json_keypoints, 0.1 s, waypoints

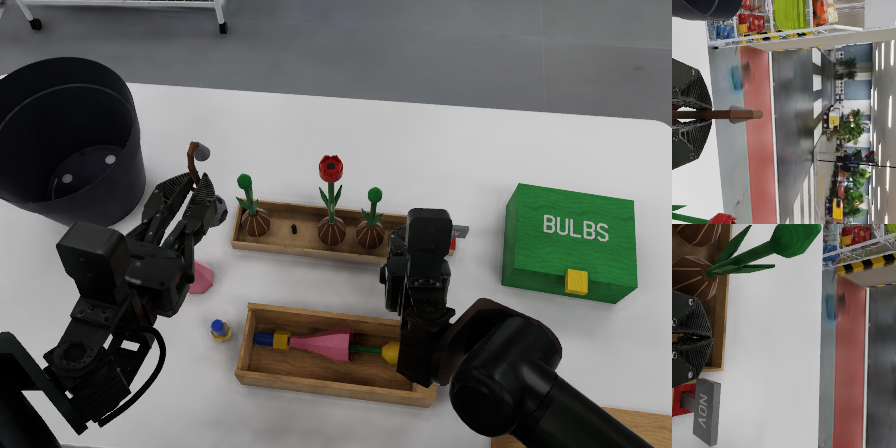R 527 -96 37, 80 4 -60, 5 -100 0, 0. L 478 170 227, 96 -15 -24, -15 -99 1, 8. Camera 151 -25 831, 43 4 -90, 10 -100 0
{"right": {"points": [430.5, -101.0, 108.5, 526.3, -86.2, 37.1, 527.2, -106.2, 37.1]}, "left": {"points": [363.1, 187.8, 255.3, 476.1, 156.1, 226.9, 480.4, 183.8, 226.7]}}

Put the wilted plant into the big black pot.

{"right": {"points": [434.9, -102.9, 114.8, 532.7, -88.7, 46.0, 533.5, -108.7, 45.9]}, "left": {"points": [360.8, 237.2, 288.4, 475.6, 212.1, 261.2, 478.3, 236.9, 261.2]}}
